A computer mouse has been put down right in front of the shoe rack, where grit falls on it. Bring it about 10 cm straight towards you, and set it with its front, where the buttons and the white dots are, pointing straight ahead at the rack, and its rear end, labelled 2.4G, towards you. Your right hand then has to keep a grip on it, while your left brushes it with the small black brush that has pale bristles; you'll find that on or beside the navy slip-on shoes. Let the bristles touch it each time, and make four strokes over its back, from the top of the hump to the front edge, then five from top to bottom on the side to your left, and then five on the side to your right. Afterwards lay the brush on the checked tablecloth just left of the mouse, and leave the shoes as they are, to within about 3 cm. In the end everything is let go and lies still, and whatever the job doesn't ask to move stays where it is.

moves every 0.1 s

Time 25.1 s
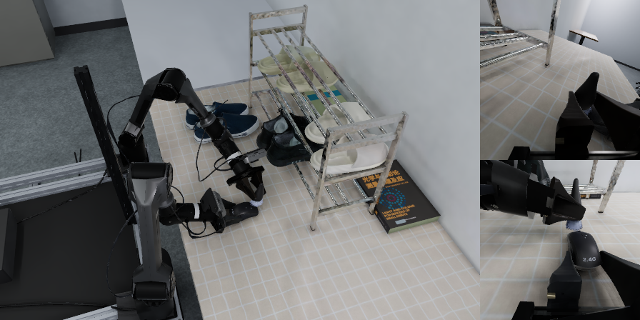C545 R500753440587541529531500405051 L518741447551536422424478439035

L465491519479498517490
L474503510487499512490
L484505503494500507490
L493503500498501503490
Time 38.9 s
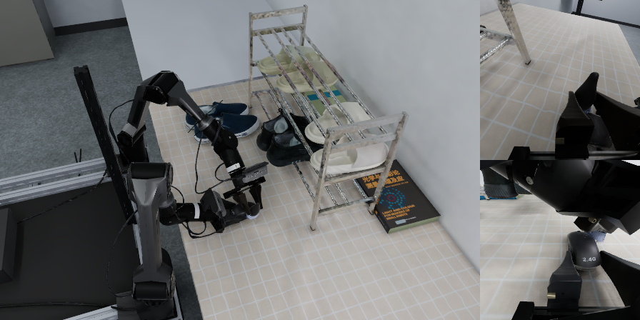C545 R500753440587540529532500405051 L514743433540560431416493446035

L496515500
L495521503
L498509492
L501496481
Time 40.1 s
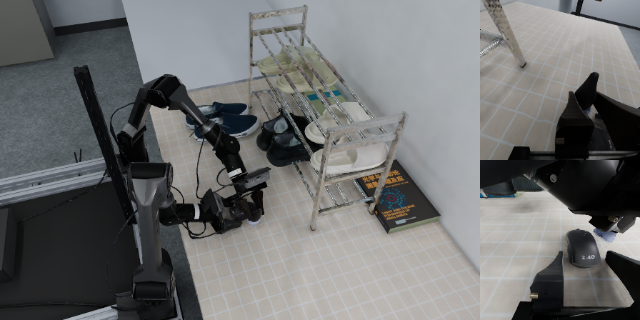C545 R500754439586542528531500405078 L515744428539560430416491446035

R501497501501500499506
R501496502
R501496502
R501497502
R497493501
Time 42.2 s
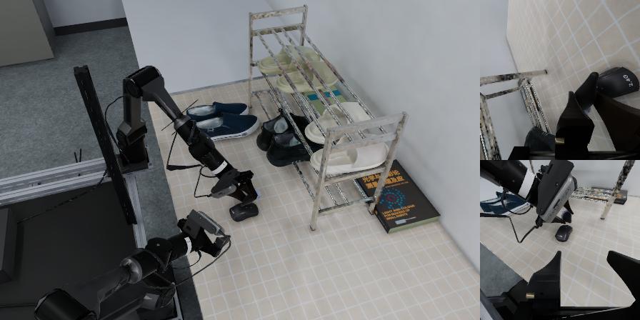C545 R487730409556551565575503434081 L510740444564574477432568527035

R498497502 L485510535549525503490
R499497502 L487510534548528507490
R499498502 L486512532546531513490
L484518532546533518490
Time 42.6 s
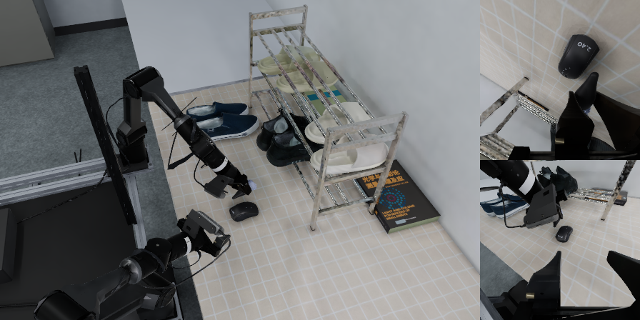C545 R486730409556551566575503434081 L507742453555583498442540571035

L484522528540531520490
L485523525534527520490
L490522516522518514490
L495520510512510509490
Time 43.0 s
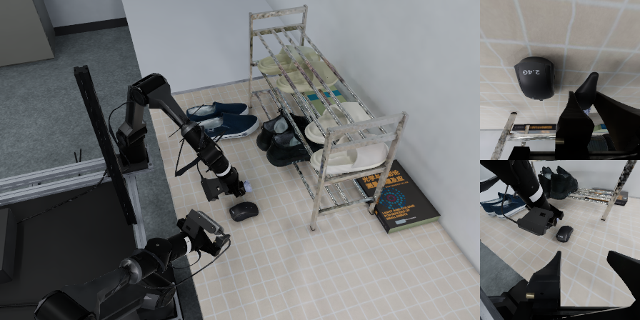C545 R486730409555551566576503435081 L502750460538591517466496594035

L497516506506504504490
L499511504503501502490
L500506503
L501504503
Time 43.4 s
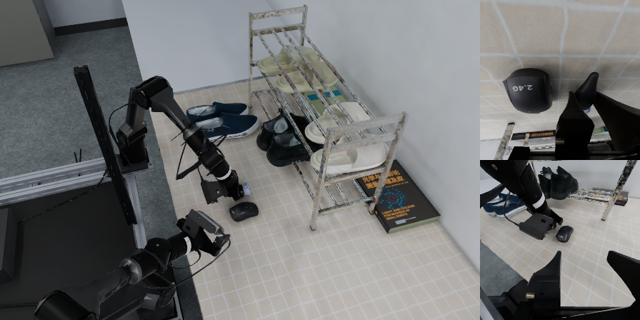C545 R486730410555551566576503435081 L501754461536591519468493594035

L501502503501500500522
L501501503501500499522
L501501502501500499518
L501501502
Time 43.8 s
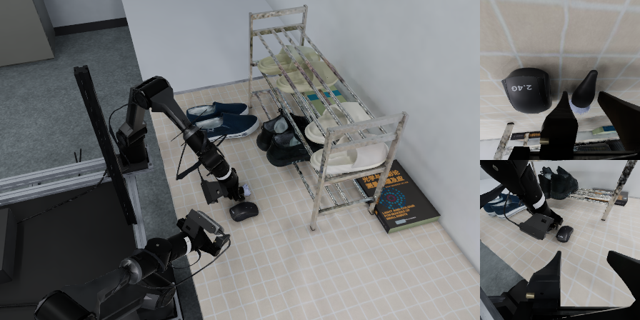C545 R486730410555551566576503435081 L502754461536591520468493594056

L500501502
L500502502
L499502502
L499494501
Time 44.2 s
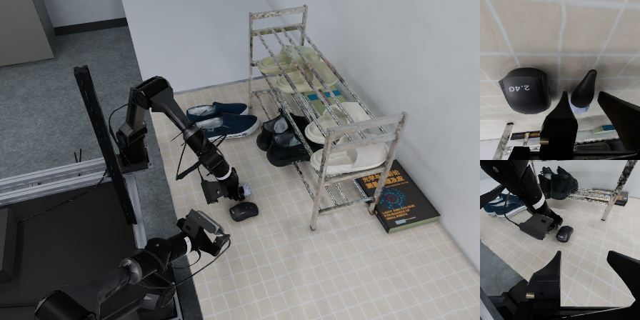C545 R486730410555551566576503435081 L502754462537591520468492594056

L499487501
L495470502
L491453504
L479445514
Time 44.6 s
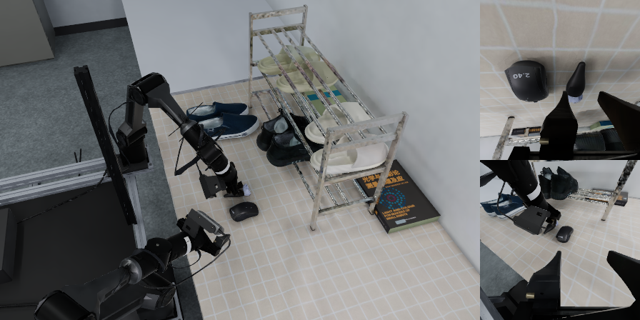C545 R486730410555550566576503435081 L500746463537591521468491594056

L469445523
L468458525
L472471522
L482485513
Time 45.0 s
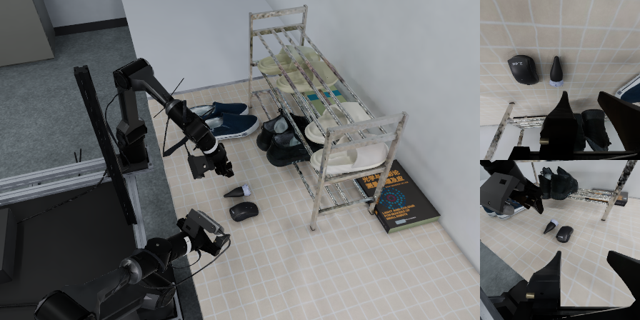C545 R486730410555550566576503435081 L492732470538590520468492594056

L490493506
L495496503
L496497502
L496497501
L496496502
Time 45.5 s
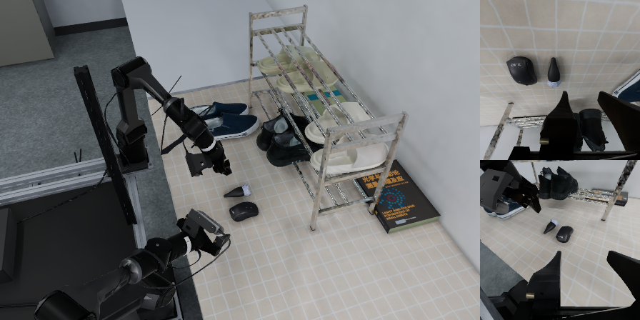C545 R486730410555550566576503435081 L491732471537590520468492594056

L497497501
L498498501
hold
hold
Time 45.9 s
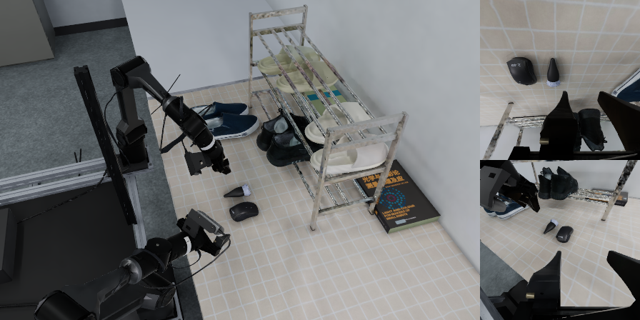C545 R486730410555550566576503435081 L490731471537591520468492594056

hold
hold
hold
hold
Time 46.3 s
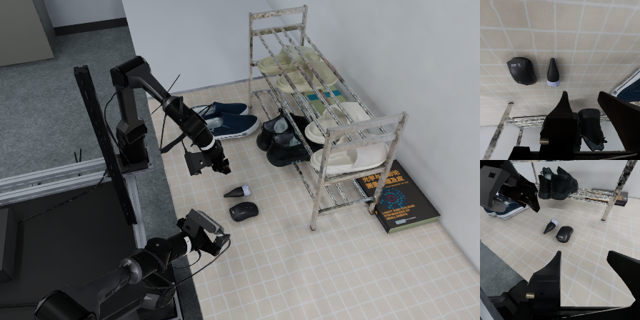C545 R486730410555550566576503435081 L490731471537591520468492594056

hold
hold
hold
hold
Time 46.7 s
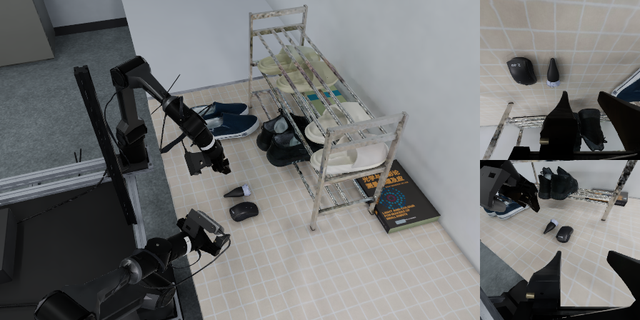C545 R486730410555550566576503435081 L490731471537591520468492594056

hold
hold
hold
hold
